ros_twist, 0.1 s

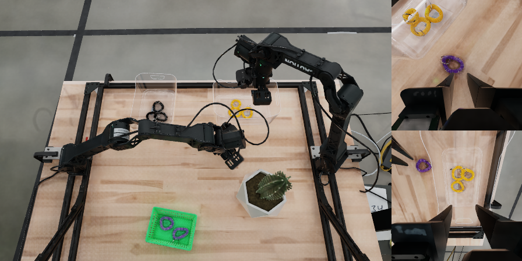R 249 -211 155, 0 -2 -100, 100 0 0, 44. L 76 -101 37, 28 -35 -89, -79 -61 -1, 24. Camera -298 -3 1024, 41 2 -91, 0 -100 -2

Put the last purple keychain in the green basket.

right_twist: {linear: {x: 0.000, y: 0.000, z: 0.000}, angular: {x: 0.00, y: 0.00, z: 0.00}}
right_gripper: {position: 0.045}
left_twist: {linear: {x: 0.011, y: -0.017, z: -0.011}, angular: {x: 0.02, y: 0.00, z: -0.08}}
left_gripper: {position: 0.025}
